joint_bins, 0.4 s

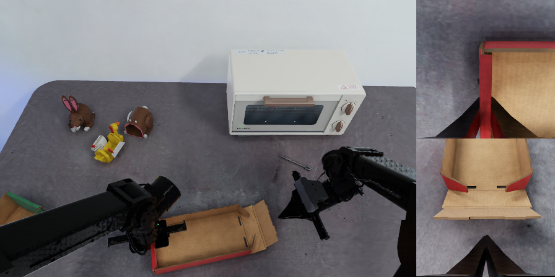R joints -3 107 67 -62 -44 -109, 291 -199 53, -14 71 -69, 98 19 -1, 0. L joints -39 97 60 -50 -1 -49, 232 122 28, 2 0 -100, 19 -98 0, 8. Camera 3 -5 739, 62 -1 -79, -1 -100 1

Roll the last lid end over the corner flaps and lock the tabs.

125 144 123 137 116 117 0 128 127 128 129 126 127 0
